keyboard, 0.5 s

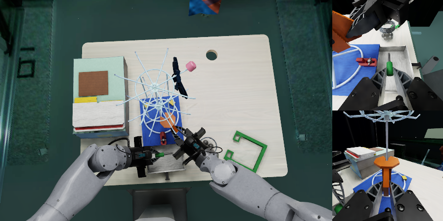R 27 1047 185, -63 35 69, 74 -2 67, 10. L -36 1099 92, 67 73 13, 14 4 -99, 14. Camera 1163, 0 97 23, 100 0 0

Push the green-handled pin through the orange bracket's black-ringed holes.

R> x10 L> a27 r34 w49 i6 q17 l2 x14
